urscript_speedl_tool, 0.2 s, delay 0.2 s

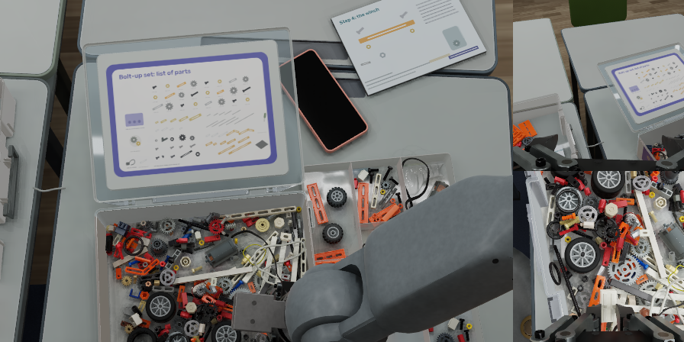R 19 1157 178, -19 97 15, 11 -13 99, 15. L -366 900 167, 27 57 77, 94 1 -33, 101. Camera 1223, 0 95 32, 100 0 0

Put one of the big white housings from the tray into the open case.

speedl(in_tool([-0.005, -0.005, 0.023, 0.01, 0.01, 0.00]), a=5) # right
rq_move(255) # right
speedl(in_tool([0.000, 0.000, 0.000, 0.00, 0.00, 0.00]), a=5) # left
rq_move(0) # left
